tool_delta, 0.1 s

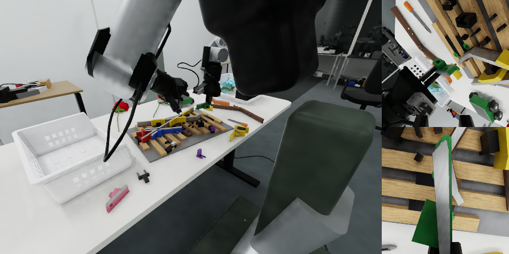R 97 349 922, -11 99 -7, -72 -3 69, 9. L -35 263 783, 61 56 56, -74 66 14, 30. Camera 447, 0 48 88, 100 0 0

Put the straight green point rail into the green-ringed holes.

R496504506502494491491 L500500500500500500501
